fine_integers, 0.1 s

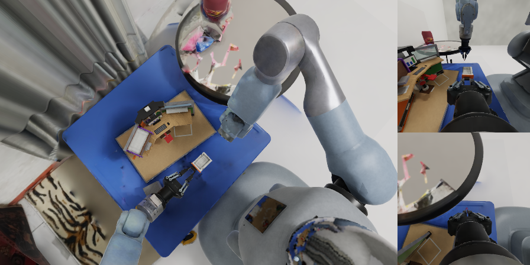R 308 -242 68, 1 -27 -96, -100 -3 0, 7. L 312 37 120, -5 -87 -49, -100 5 0, 21. Camera 267 52 1304, 10 -11 -99, -73 -69 0
30759,-24197,6794,21014,-20497,2985,667,31162,3718,11962,15317,-16097,8874,2130

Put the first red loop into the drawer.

28410,-22751,8961,19256,-22037,2587,0,31174,3743,11956,15322,-16096,8874,0
